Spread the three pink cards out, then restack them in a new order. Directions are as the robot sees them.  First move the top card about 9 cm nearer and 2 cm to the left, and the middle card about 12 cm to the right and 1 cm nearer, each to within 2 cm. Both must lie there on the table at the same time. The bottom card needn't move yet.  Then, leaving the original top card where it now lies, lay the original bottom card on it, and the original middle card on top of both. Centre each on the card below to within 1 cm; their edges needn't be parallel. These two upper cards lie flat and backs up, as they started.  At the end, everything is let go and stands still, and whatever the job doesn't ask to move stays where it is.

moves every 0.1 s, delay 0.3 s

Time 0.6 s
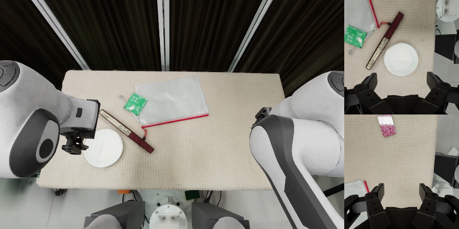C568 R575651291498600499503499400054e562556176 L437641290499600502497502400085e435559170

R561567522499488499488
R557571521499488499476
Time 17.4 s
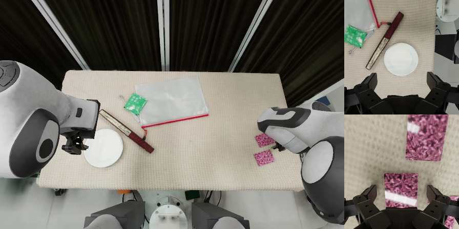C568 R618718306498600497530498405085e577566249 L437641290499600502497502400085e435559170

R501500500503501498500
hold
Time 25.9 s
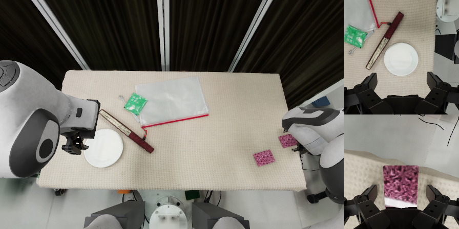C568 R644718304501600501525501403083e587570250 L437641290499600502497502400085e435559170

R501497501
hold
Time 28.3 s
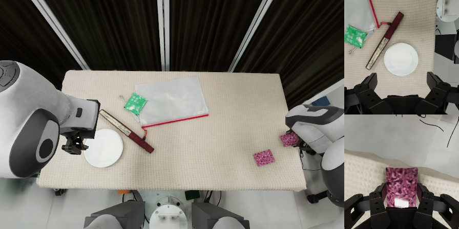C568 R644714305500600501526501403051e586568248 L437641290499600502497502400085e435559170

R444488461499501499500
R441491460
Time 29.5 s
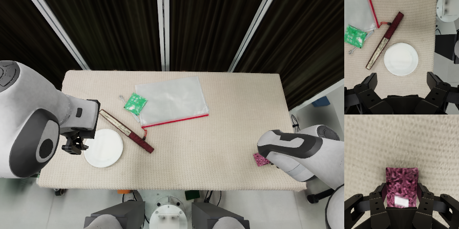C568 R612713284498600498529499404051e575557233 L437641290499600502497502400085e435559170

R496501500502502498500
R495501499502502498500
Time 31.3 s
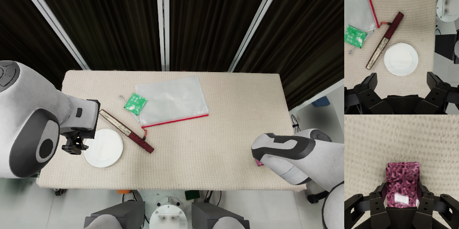C568 R609714284500600500525501403051e574557234 L437641290499600502497502400085e435559170

R507489501499497500510
R507474501
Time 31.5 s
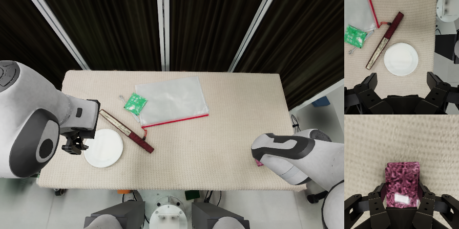C568 R609714284500600500525500403062e574557234 L437641290499600502497502400085e435559170

R506460500
R502451499
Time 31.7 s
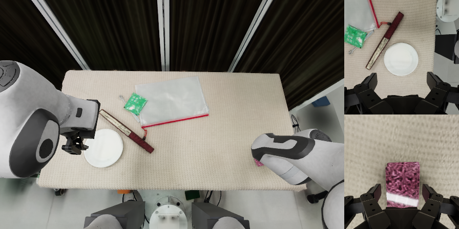C568 R610714284500600500527500404072e574557233 L437641290499600502497502400085e435559170

R499446498
R497454497
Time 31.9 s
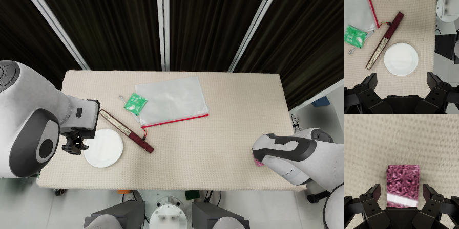C568 R611711284501600500528500404072e574556230 L437641290499600502497502400085e435559170

R497463495
R497477493
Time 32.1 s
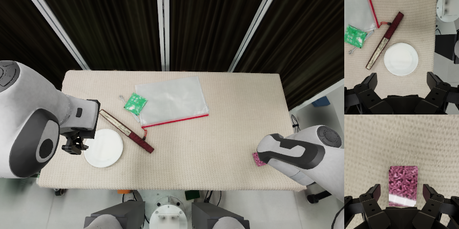C568 R612705285501600500528500404072e572554224 L437641290499600502497502400085e435559170

R498487491
R499494490
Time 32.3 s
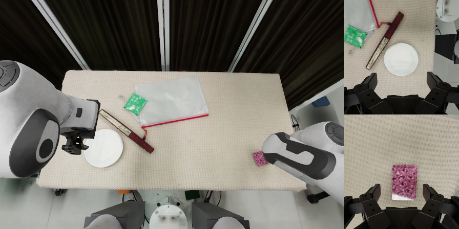C568 R612698286501600502528501404072e571552218 L437641290499600502497502400085e435559170

R499497490497501501500
R499497490497501501500
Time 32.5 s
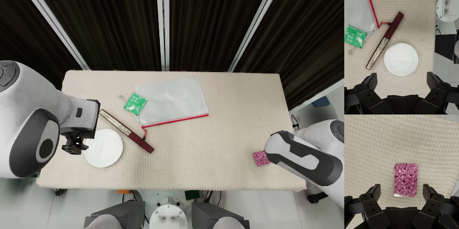C568 R611696287500600502528502404072e570552215 L437641290499600502497502400085e435559170

R500497490
R500496493
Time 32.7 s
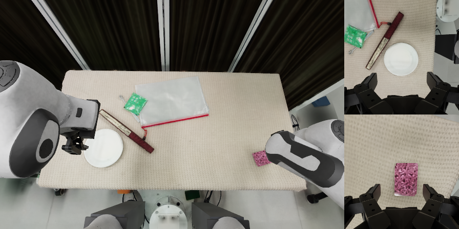C568 R611696286500600502528502404072e570552215 L437641290499600502497502400085e435559170

R499496496
R498497499
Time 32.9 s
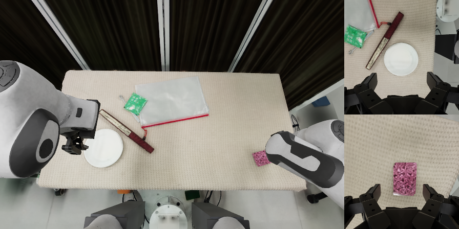C568 R611696285500600500528500404072e570552214 L437641290499600502497502400085e435559170

R498498500
hold
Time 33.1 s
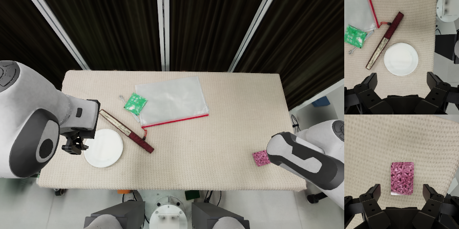C568 R612695284500600499527499404072e570552213 L437641290499600502497502400085e435559170

hold
hold
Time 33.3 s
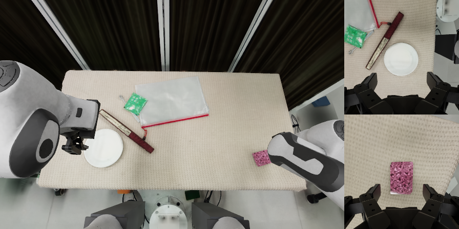C568 R611695284500600499527500404072e570552212 L437641290499600502497502400085e435559170

hold
hold
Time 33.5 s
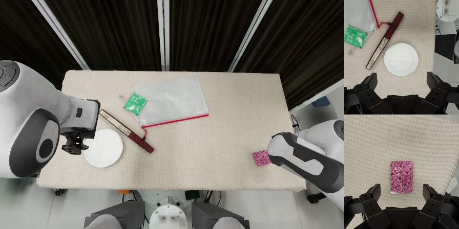C568 R611695284499600499527500404072e570551212 L437641290499600502497502400085e435559170

hold
hold
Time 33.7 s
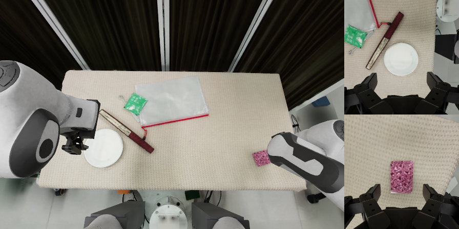C568 R611695284499600499527500404072e570551212 L437641290499600502497502400085e435559170

hold
hold
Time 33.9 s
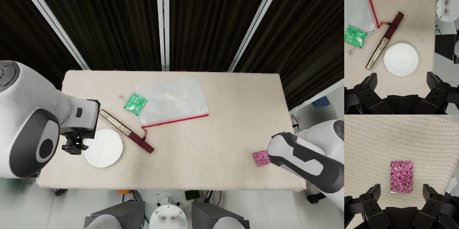C568 R611695284499600499527500404072e570551212 L437641290499600502497502400085e435559170

hold
hold
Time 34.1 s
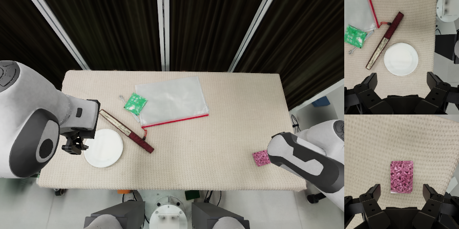C568 R611695284499600499527500404072e570551212 L437641290499600502497502400085e435559170

hold
hold
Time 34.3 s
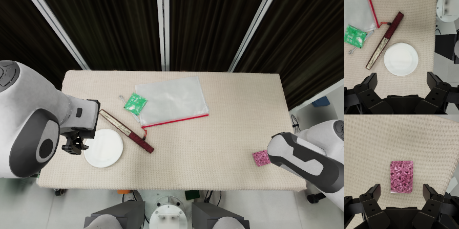C568 R611695284499600499527500404072e570551212 L437641290499600502497502400085e435559170

hold
hold
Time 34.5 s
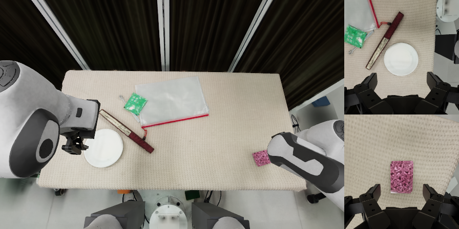C568 R611695284499600499527500404072e570551212 L437641290499600502497502400085e435559170

done
